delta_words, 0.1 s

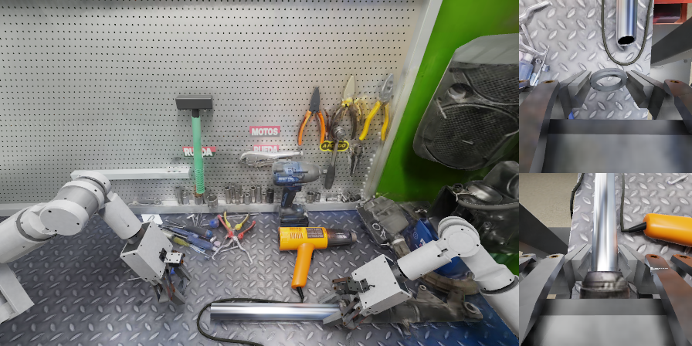R 173 648 324, -63 78 0, 0 -1 100, 37. L -197 601 358, 32 95 -1, 1 -1 -100, 50. Base. Camera 681, 0 56 83, 100 0 0

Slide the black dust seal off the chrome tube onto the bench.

R right 0 tipaway 0 close 17 L left 14 up 12 away 9 tipleft 8 close 14
